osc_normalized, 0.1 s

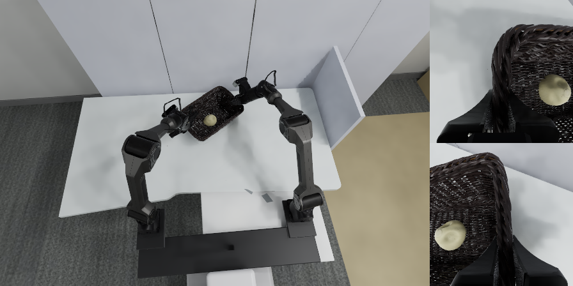R 542 -96 81, 33 53 -78, 55 -78 -30, 13. L 413 150 83, 39 -4 -92, 55 -79 27, 12. Camera -195 48 1072, 46 -3 -89, -7 -100 -1

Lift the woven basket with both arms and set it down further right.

[-0.003, 0.000, 0.103, 0.000, 0.005, 0.001, 1.00, -0.003, 0.003, 0.107, 0.002, 0.004, 0.001, 0.99]
